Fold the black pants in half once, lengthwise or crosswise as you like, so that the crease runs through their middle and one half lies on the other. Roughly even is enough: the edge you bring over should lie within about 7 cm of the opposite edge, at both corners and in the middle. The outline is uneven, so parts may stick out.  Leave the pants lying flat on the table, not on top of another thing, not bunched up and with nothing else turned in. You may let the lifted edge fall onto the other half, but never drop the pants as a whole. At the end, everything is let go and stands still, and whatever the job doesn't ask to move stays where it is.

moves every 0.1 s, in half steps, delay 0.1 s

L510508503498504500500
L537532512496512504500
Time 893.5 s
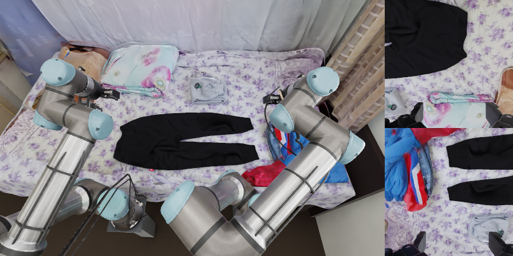C557 R587663388501587550400500503088 L409663396502587549400498507088

L579570521493528508500
L632616528487546515500
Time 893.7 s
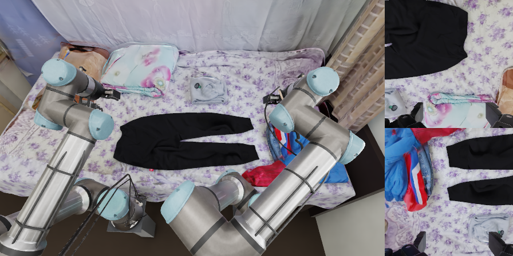C557 R587663388501587550400500503088 L411664396502588548400498508088

L682662523483562521500
L653638514485554519500
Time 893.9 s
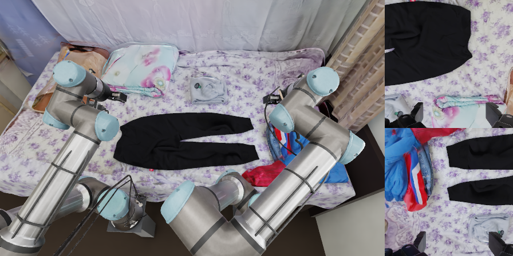C557 R587663388501587550400500503088 L418670398504589546401496517088

L684668496483566523500
L704696469484576529500
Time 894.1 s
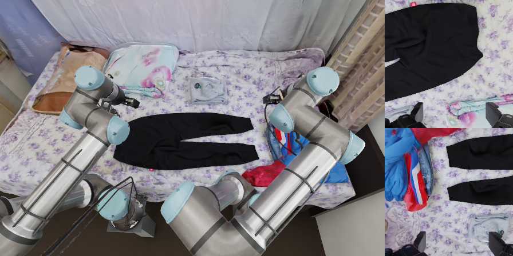C557 R587663388501587550400500503088 L429680399506591542405493529088

L668662467488564525500
L686690438486576529500
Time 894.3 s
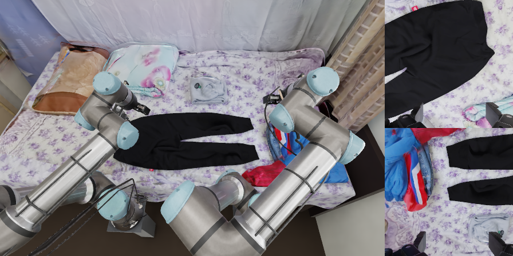C557 R587663388501587550400500503088 L440690398507592538410489543088

L635640447489556523500
L649670416490570529500
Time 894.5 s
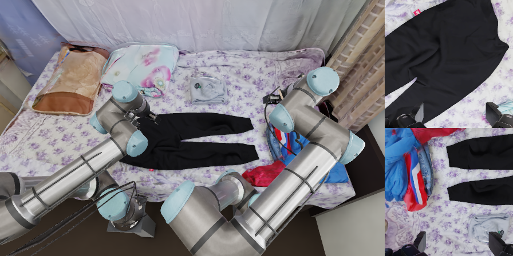C557 R587663388501587550400500503088 L451701395507594534418486556088

L653694386490580533500
L620660402492568527500
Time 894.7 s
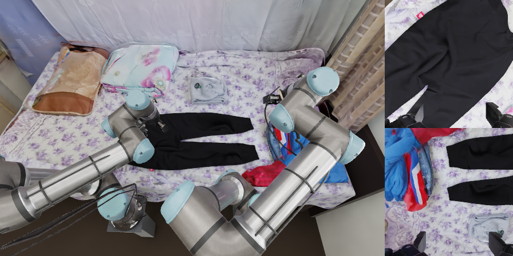C557 R587663388501587550400500503088 L460710391506595531428483567088

L617674378494576530500
L598676364494580532500
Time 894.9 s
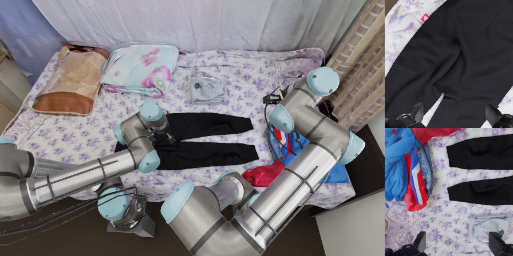C557 R587663388501587550400500503088 L468722384505596528441480578088

L583678354496582534500
L563668356498580534500
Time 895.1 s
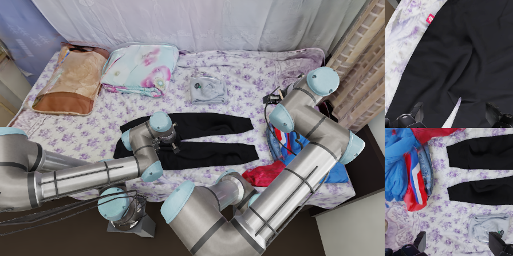C557 R587663388501587550400500503088 L475732377503596526455478586088

L542642375500570530500
L524604406501554522500
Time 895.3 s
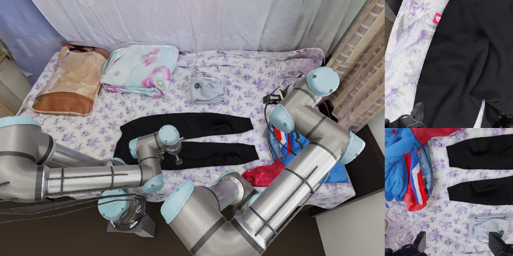C557 R587663388501587550400500503088 L479742368501597525472476593088

L512566439501536514500
L504538466501520508500
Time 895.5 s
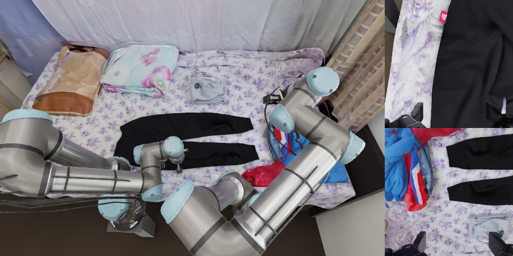C557 R587663388501587550400500503088 L481750361499597526485475596088

L501520482500510504500
L499510492
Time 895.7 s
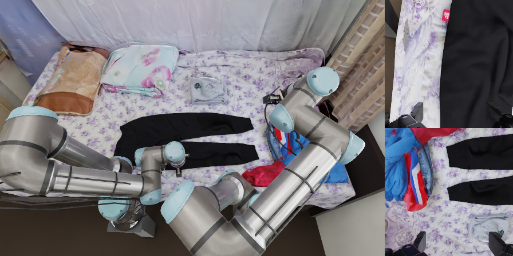C557 R587663388501587550400500503088 L481752359498597526491474596088

L500504496
hold
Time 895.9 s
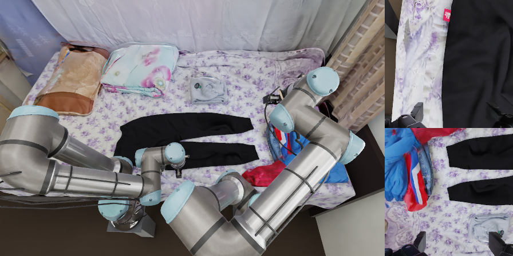C557 R587663388501587550400500503088 L481753358498597526492474596088

hold
hold
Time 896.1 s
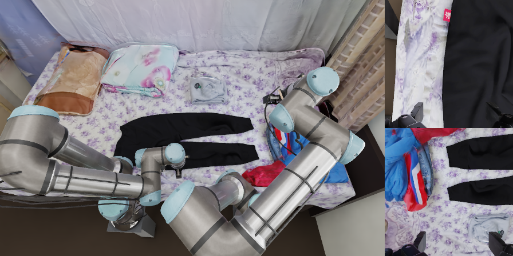C557 R587663388501587550400500503088 L481753358498597526492474596088

hold
L500512500500500500460
L500524500500500500460
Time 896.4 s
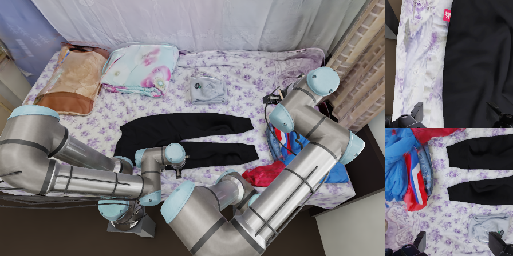C557 R587663388501587550400500503088 L481753358498597526492474596088

L500534500500500500460
L500542500
